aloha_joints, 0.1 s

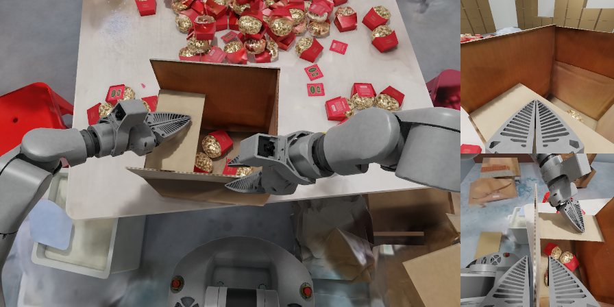R joints 61 -62 -91 -137 87 -56 23, 373 28 319, 9 58 -81, 100 -5 8, 35. L joints 48 61 -7 -123 -47 51 -39, 540 157 230, 50 -67 -55, -80 -60 0, 0. Camera 168 11 979, 36 4 -93, 4 -100 -2
[0.844, 1.071, -0.127, -2.144, -0.823, 0.882, -0.681, 0.00, 1.070, -1.087, -1.588, -2.388, 1.515, -0.978, 0.398, 0.29]

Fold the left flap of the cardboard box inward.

[0.850, 1.072, -0.124, -2.142, -0.818, 0.885, -0.676, 0.00, 1.067, -1.092, -1.590, -2.393, 1.509, -0.976, 0.398, 0.33]
